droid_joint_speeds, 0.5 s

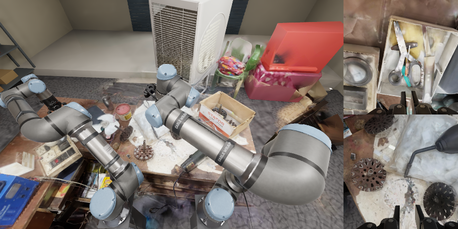R joints -41 -81 -100 -78 91 -6, 406 18 330, 10 15 -98, 82 -58 0, 23. L joints -38 -142 -38 -109 89 -3, 563 753 140, -18 -26 -95, 82 -57 1, 10. Camera -126 -59 955, 65 2 -76, 1 -100 -1

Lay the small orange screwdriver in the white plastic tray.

[0.00, 0.00, 0.00, 0.00, 0.00, 0.00, 0.74, 0.00, 0.00, 0.00, 0.00, 0.00, 0.00, 0.88]
